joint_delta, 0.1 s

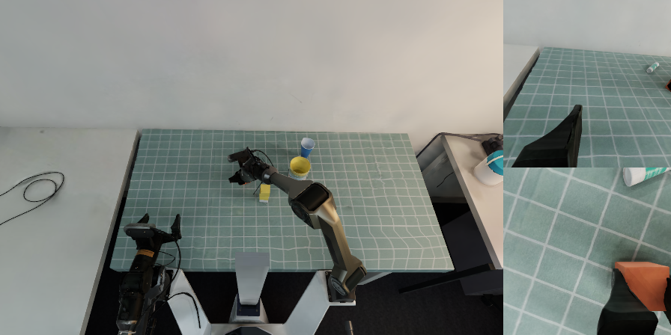R joints 41 127 -93 -10 40 26, 395 19 21, 31 13 -94, 37 -93 0, 28. L joints -1 -1 0 -7 22 -1, 174 281 152, 94 -9 -32, -6 -99 11, 100. Camera -143 -9 1022, 51 0 -86, 1 -100 0

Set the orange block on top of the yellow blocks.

R513453480488582561489
